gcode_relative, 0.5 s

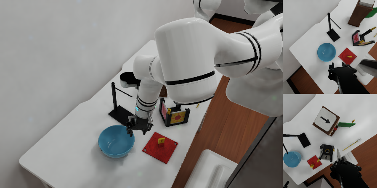R 246 -82 208, -5 11 -99, -55 -83 -6, 5. L 295 295 186, 20 -7 -98, -69 -72 -9, 43. Camera 53 686 799, 37 -63 -68, -85 -52 1

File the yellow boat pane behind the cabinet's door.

T1 G91 G1 X31.1 Y-40.3 Z-83.4 A-11.4 B-29.6 C25.8 S0.0
T2 G91 G1 X0.0 Y0.0 Z0.0 A0.0 B0.0 C0.0 S44.3
